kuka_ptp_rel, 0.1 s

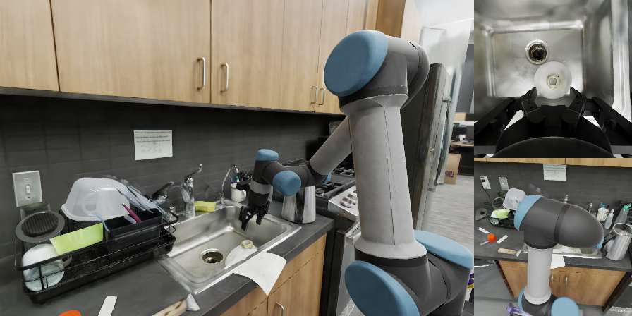R joints -191 -76 125 -151 -86 -16, 530 49 174, 22 2 -97, 9 -100 0, 73. Camera -104 608 579, 79 -60 -17, -60 -80 2

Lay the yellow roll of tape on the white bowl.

PTP_REL {A1 -0.13, A2 -0.93, A3 0.05, A4 0.88, A5 0.03, A6 -0.13}
GRIP(84.6)
